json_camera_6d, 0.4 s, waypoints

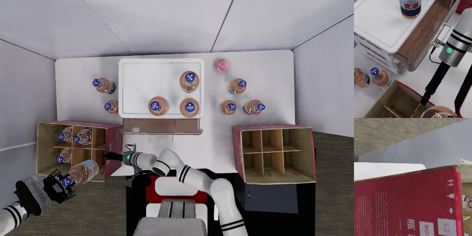R -286 151 1158, -74 -1 67, -67 -2 -75, 22. L -348 202 888, 32 -23 92, 58 81 -1, 28. Camera 1400, -3 2 -100
{"right": {"position": [-0.286, 0.151, 1.158], "rotation": [-0.025, 1.000, -0.008, -0.667, -0.023, -0.745], "gripper": 0.022}, "left": {"position": [-0.348, 0.202, 0.888], "rotation": [0.746, -0.537, -0.395, 0.582, 0.813, -0.005], "gripper": 0.028}}

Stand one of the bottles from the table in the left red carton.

{"right": {"position": [-0.286, 0.151, 1.158], "rotation": [-0.025, 1.000, -0.009, -0.667, -0.023, -0.745], "gripper": 0.000}, "left": {"position": [-0.343, 0.197, 1.046], "rotation": [0.742, -0.539, -0.400, 0.584, 0.811, -0.009], "gripper": 0.000}}
